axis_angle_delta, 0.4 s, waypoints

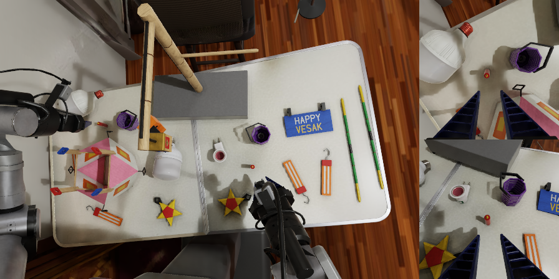R 245 -211 111, 65 33 -69, 46 -89 2, 34. L 442 376 157, 22 -2 -98, -27 -96 -4, 34. Camera 284 -201 903, 11 19 -98, 0 -98 -19

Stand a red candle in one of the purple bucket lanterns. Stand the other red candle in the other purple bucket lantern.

right position: -0.2 0.2 -1.0; rotation: -0.14 0.46 0.88 2.8; gripper: 3.4
left position: 0.0 0.9 -2.1; rotation: 0.33 0.94 0.11 6.7; gripper: 3.4
